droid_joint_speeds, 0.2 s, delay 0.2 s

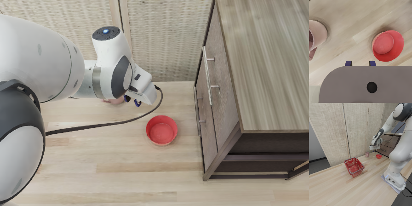R joints -9 3 -9 -144 -13 146 68, 434 -157 157, -5 -12 -99, -50 -86 13, 34. Camera 1 -250 868, 51 2 -86, 1 -100 -2

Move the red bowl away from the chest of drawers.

[-0.04, 0.18, -0.04, -0.07, -0.33, 0.24, 0.01, 0.57]
